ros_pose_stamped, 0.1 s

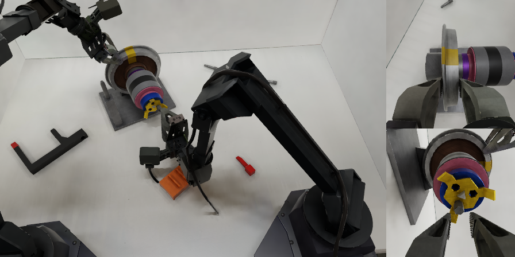R 353 13 103, 95 31 0, 4 -11 99, 20. L 514 124 182, 13 -47 -87, -96 -29 1, 23. Camera -119 -3 715, 56 -8 -83, -15 -99 -1
right_pose: {position: {x: 0.3529, y: 0.0126, z: 0.1031}, orientation: {x: 0.449, y: 0.547, z: 0.594, w: 0.382}}
right_gripper: {position: 0.0200}
left_pose: {position: {x: 0.5138, y: 0.1242, z: 0.1817}, orientation: {x: 0.778, y: -0.574, z: 0.201, w: 0.156}}
left_gripper: {position: 0.0234}

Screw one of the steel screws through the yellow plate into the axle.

right_pose: {position: {x: 0.3546, y: 0.0154, z: 0.1018}, orientation: {x: 0.360, y: 0.607, z: 0.531, w: 0.469}}
right_gripper: {position: 0.0192}
left_pose: {position: {x: 0.5157, y: 0.1249, z: 0.1800}, orientation: {x: 0.780, y: -0.573, z: 0.200, w: 0.152}}
left_gripper: {position: 0.0005}
